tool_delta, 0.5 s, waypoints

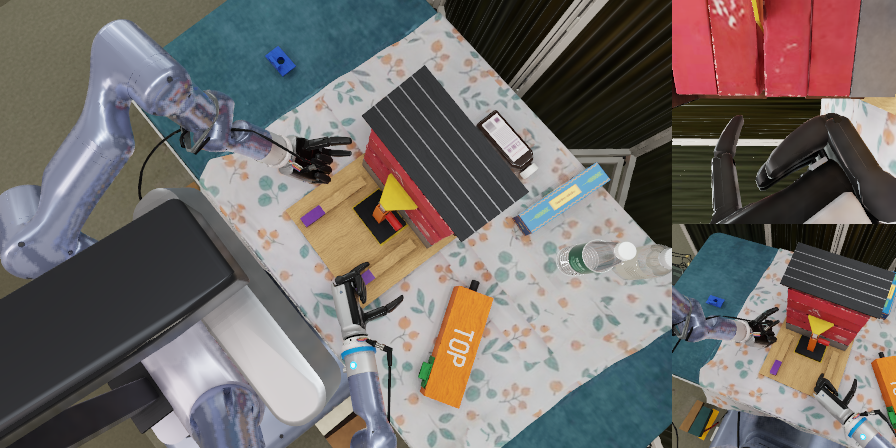R 92 1027 46, 76 46 46, -64 38 67, 93, tips -35 39 129, -36 147 138, -33 84 80, -50 84 71, -68 90 65. L 22 976 307, 85 -1 52, 1 100 0, 78, tips 47 44 130, 50 137 139, 39 83 80, 54 85 69, 70 91 59. Camera 1108, 0 99 16, 100 0 0

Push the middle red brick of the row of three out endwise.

R465461531519456454506t500501500i500499500m500500500r500500500 L500500500500500500498t500500500i500500500
